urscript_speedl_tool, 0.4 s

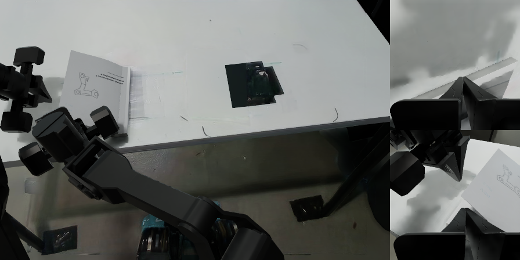R -272 573 415, -49 39 78, 83 -7 56, 0. L -335 583 498, 31 89 35, 6 -38 92, 0. Camera 622, 1 81 58, 100 -2 0

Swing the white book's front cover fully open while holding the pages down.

speedl(in_tool([0.043, 0.031, -0.029, -0.03, 0.00, 0.00]), a=5) # right
rq_move(255) # right
speedl(in_tool([-0.021, 0.003, 0.008, 0.02, -0.03, 0.00]), a=5) # left
rq_move(255) # left
